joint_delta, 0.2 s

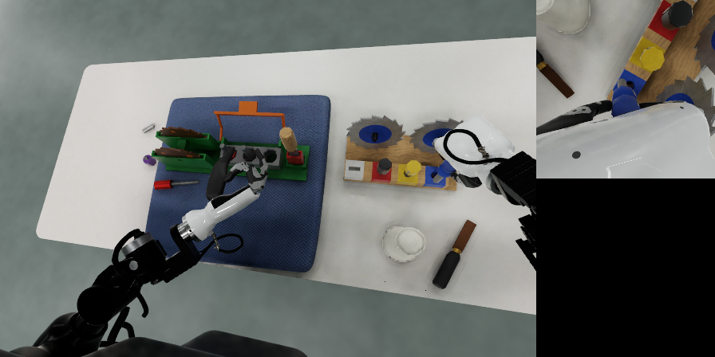R joints 40 -55 34 89 -125 23 10, 426 -324 134, -5 7 -100, 88 48 -1, 25, tips -36 123 221, -31 164 205, -40 120 159, -60 125 150, -80 130 142. L joints 1 7 -57 -110 -91 16 -8, 403 46 214, 97 1 -22, -1 -100 -8, 40, tips 36 117 225, 31 173 208, 41 123 159, 61 128 151, 82 135 145. Camera 228 -136 745, 22 23 -95, 14 -97 -20

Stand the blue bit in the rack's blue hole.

R500501497505489498492475t500500500i500500500 L496500499500483499493506t500501500i500500500
